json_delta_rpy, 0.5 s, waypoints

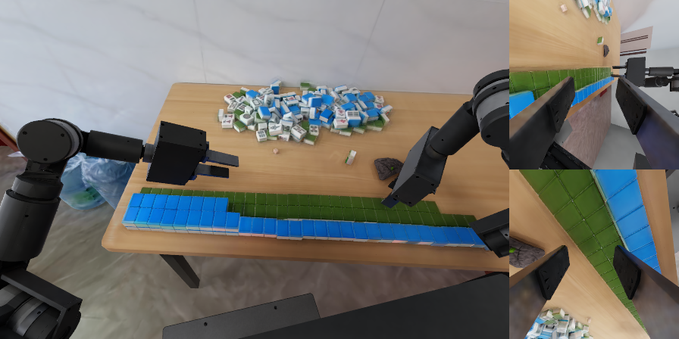R 388 -414 82, 4 5 -100, -68 73 1, 50. L 490 -28 160, -3 -89 -45, -17 -44 88, 46. Base. Head -12 52. Camera 149 -17 589, 60 -13 -79, -20 -98 1

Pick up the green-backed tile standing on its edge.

{"right": {"position": {"x": -0.1, "y": 0.0, "z": -0.2}, "grip": 0.57}, "left": {"position": {"x": 0.0, "y": 0.1, "z": -0.2}}, "base": {"forward": 23.1, "left": -7.6, "turn_left": 1.0}}
